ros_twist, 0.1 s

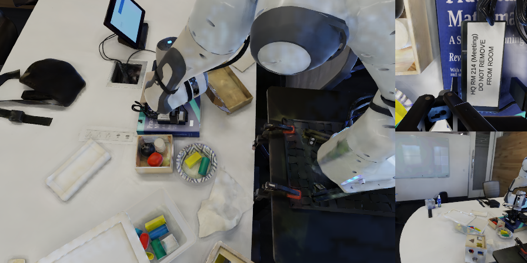R 525 -197 72, 2 8 -100, 0 -100 -8, 64. Camera 407 298 914, 3 -45 -89, -100 -7 0

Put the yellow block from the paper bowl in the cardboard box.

twist: {linear: {x: -0.033, y: 0.053, z: 0.197}, angular: {x: 0.00, y: -0.04, z: 0.32}}
gripper: {position: 0.065}
